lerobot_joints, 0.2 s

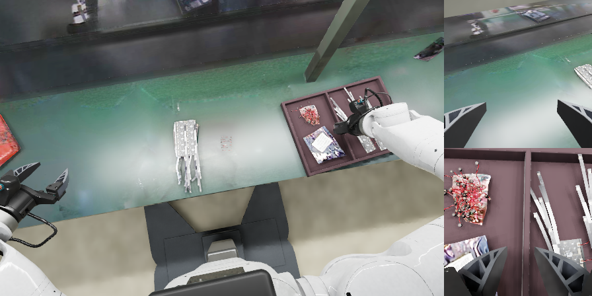R joints -5 -15 -44 -76 90 22 8, 385 -498 49, 34 4 -94, 14 -99 1, 33. L joints 104 -73 -140 -113 15 37 -81, 359 412 235, 74 -30 -60, -39 -92 -1, 90. Camera 145 -25 958, 25 -4 -97, -18 -98 0
{"right_j1.pos": -5.0, "right_j2.pos": -14.5, "right_j3.pos": -43.6, "right_j4.pos": -76.1, "right_j5.pos": 90.2, "right_j6.pos": 22.2, "right_j7.pos": 8.2, "right_grip.pos": 37, "left_j1.pos": 104.5, "left_j2.pos": -72.5, "left_j3.pos": -139.7, "left_j4.pos": -113.4, "left_j5.pos": 15.4, "left_j6.pos": 36.6, "left_j7.pos": -81.4, "left_grip.pos": 100}

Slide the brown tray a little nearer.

{"right_j1.pos": -5.9, "right_j2.pos": -15.2, "right_j3.pos": -43.5, "right_j4.pos": -74.4, "right_j5.pos": 91.0, "right_j6.pos": 20.7, "right_j7.pos": 9.3, "right_grip.pos": 35, "left_j1.pos": 104.5, "left_j2.pos": -72.5, "left_j3.pos": -139.7, "left_j4.pos": -113.4, "left_j5.pos": 15.4, "left_j6.pos": 36.6, "left_j7.pos": -81.4, "left_grip.pos": 100}
